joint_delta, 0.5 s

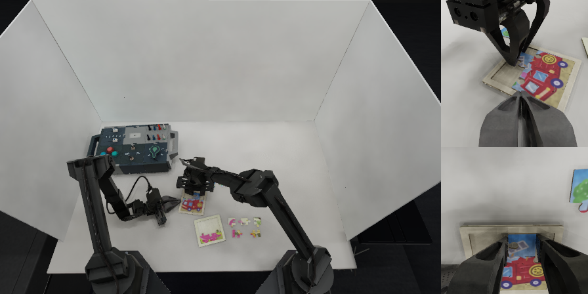R joints 47 47 -10 0 53 55, 330 74 15, -1 0 -100, -13 -99 0, 27. L joints 11 49 49 75 -70 7, 298 150 13, 36 -85 -37, -92 -39 0, 0. Camera -109 -4 1018, 56 -2 -83, -2 -100 2

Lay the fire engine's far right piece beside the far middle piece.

R485468520500511479493 L493508502488521505500
